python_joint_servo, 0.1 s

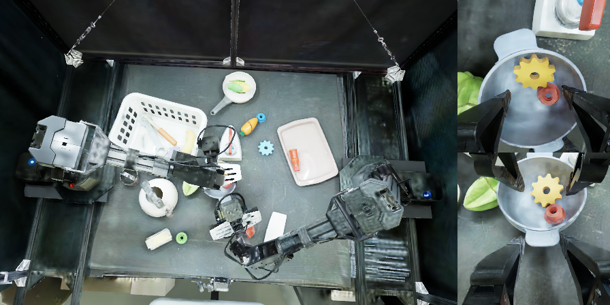R joints 30 34 3 -58 73 126, -74 -2 51, 74 34 -59, 41 -91 -1, 39. L joints -5 22 7 16 58 -115, 2 26 47, 23 -8 -97, 17 -98 12, 60. Camera -164 -11 962, 26 1 -97, 5 -100 0
right.servo_j([0.519, 0.593, 0.052, -1.006, 1.269, 2.194])
right.gripper.move(0.039)
left.servo_j([-0.088, 0.388, 0.122, 0.274, 1.015, -2.001])
left.gripper.move(0.060)

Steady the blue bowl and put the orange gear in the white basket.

right.gripper.move(0.032)
left.servo_j([-0.078, 0.416, 0.136, 0.284, 0.986, -1.998])
